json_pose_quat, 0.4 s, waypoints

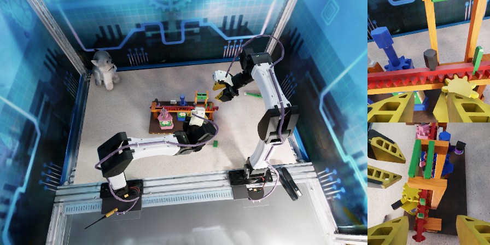R 326 -167 259, 1 75 -66, 100 1 3, 41. L 265 -62 188, 94 -10 -33, -15 -98 -12, 27. Camera -185 9 982, 46 -2 -89, -9 -100 -2
{"right": {"position": [0.326, -0.167, 0.259], "rotation": [0.284, -0.637, -0.653, -0.297], "gripper": 0.041}, "left": {"position": [0.265, -0.062, 0.188], "rotation": [0.008, -0.809, 0.096, -0.580], "gripper": 0.027}}

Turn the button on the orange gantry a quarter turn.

{"right": {"gripper": 0.042}, "left": {"position": [0.239, -0.031, 0.222], "rotation": [0.015, -0.849, 0.237, -0.471], "gripper": 0.028}}
